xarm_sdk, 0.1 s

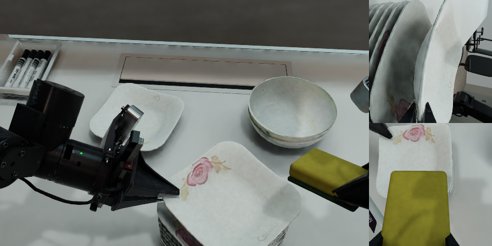R 241 -191 239, 23 57 -79, 72 -64 -26, 47. L 280 19 137, 4 -90 -43, -3 -43 90, 7. Camera -25 -28 609, 67 5 -74, 8 -100 0
right.set_servo_cartesian([241.2, -190.6, 239.2, -162.0, -34.1, 37.8])
right.set_gripper_position(456)
left.set_servo_cartesian([279.8, 19.0, 137.2, 115.3, -2.4, 1.4])
left.set_gripper_position(71)

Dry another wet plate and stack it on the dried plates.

right.set_servo_cartesian([241.3, -190.9, 239.2, -162.1, -34.1, 37.8])
right.set_gripper_position(23)
left.set_servo_cartesian([281.3, 20.1, 121.6, 115.6, -2.3, 1.3])
left.set_gripper_position(0)
